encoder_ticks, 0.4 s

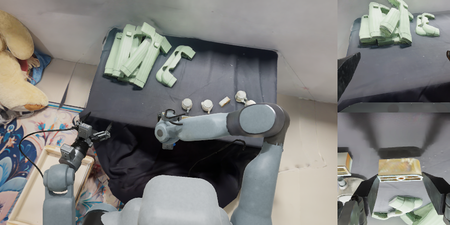R joints -126 -86 82 105 -11 -17 -52, 514 60 36, 59 6 -80, -5 100 3, 55. L joints 97 -63 -73 -135 -39 36 27, 421 328 161, 94 -26 -24, -27 -96 -1, 101. Camera -5 26 1168, 42 3 -91, 10 -100 2
616,1065,2979,3241,1918,1854,1458,55,3153,1331,1214,509,1610,2455,2353,101

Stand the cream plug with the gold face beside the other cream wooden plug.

578,1081,3007,3236,1876,1858,1420,68,3153,1331,1214,509,1610,2455,2353,101
